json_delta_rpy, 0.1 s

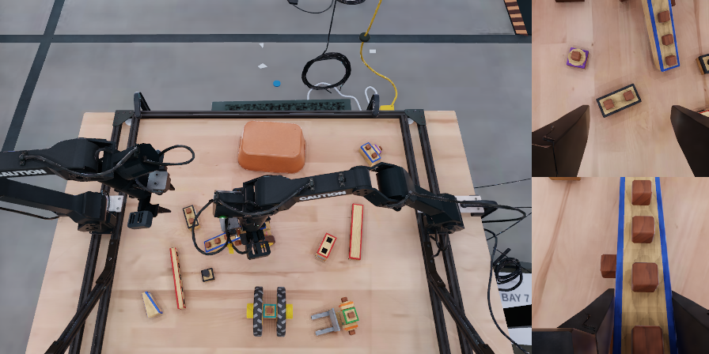R -36 65 79, -8 28 -96, 97 26 0, 31. L 13 243 190, -1 -45 -89, -100 5 -2, 53. Camera -298 -4 1021, 41 1 -91, 0 -100 -1

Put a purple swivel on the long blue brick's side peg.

{"right": {"grip": 0.00}, "left": {"position": {"x": 14.4, "y": -12.8, "z": -12.4}, "rotation": {"roll": 2.1, "pitch": -0.6, "yaw": -2.1}, "grip": 0.67}}
